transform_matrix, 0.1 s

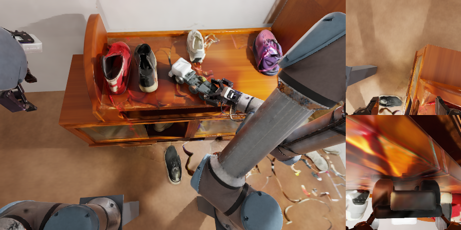R 524 -206 712, 65 71 -26, -74 68 0, 87. L 340 351 991, -1 4 -100, 98 21 0, 87. Camera 66 -3 1420, 41 -5 -91, -7 -100 2
right matrix: -0.181 -0.736 0.653 0.524 -0.193 0.677 0.710 -0.206 -0.964 0.003 -0.265 0.712; gripper: 0.087
left matrix: -0.213 0.977 -0.010 0.340 0.976 0.213 0.037 0.351 0.039 -0.002 -0.999 0.991; gripper: 0.087

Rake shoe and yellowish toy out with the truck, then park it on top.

right matrix: -0.180 -0.737 0.652 0.525 -0.193 0.676 0.711 -0.206 -0.964 0.002 -0.264 0.712; gripper: 0.084
left matrix: -0.213 0.977 -0.011 0.340 0.976 0.213 0.036 0.351 0.038 -0.003 -0.999 0.991; gripper: 0.088
